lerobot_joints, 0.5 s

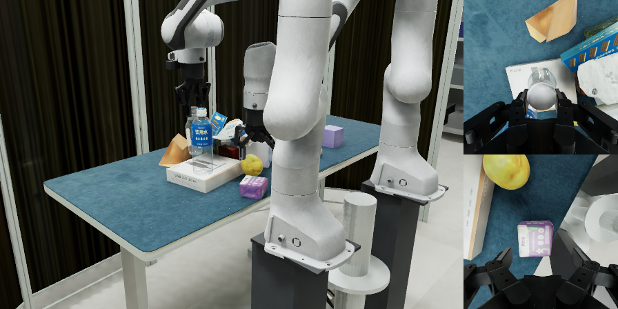R joints 37 0 20 -148 3 148 71, 239 126 115, -2 2 -100, -88 -48 1, 84. L joints 25 -2 -35 -130 0 128 -56, 502 160 219, -1 1 -100, 3 -100 -1, 35. Camera -605 1005 564, 69 -64 -34, -68 -74 0
{"right_j1.pos": 36.5, "right_j2.pos": 0.2, "right_j3.pos": 20.3, "right_j4.pos": -147.6, "right_j5.pos": 2.9, "right_j6.pos": 147.7, "right_j7.pos": 70.9, "right_grip.pos": 99, "left_j1.pos": 25.0, "left_j2.pos": -1.7, "left_j3.pos": -35.2, "left_j4.pos": -130.2, "left_j5.pos": -0.4, "left_j6.pos": 128.1, "left_j7.pos": -56.5, "left_grip.pos": 42}

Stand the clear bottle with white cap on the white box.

{"right_j1.pos": 37.1, "right_j2.pos": 6.0, "right_j3.pos": 19.6, "right_j4.pos": -145.4, "right_j5.pos": -3.8, "right_j6.pos": 151.1, "right_j7.pos": 77.7, "right_grip.pos": 99, "left_j1.pos": 24.2, "left_j2.pos": -4.3, "left_j3.pos": -35.6, "left_j4.pos": -133.8, "left_j5.pos": -3.1, "left_j6.pos": 130.1, "left_j7.pos": -56.6, "left_grip.pos": 0}
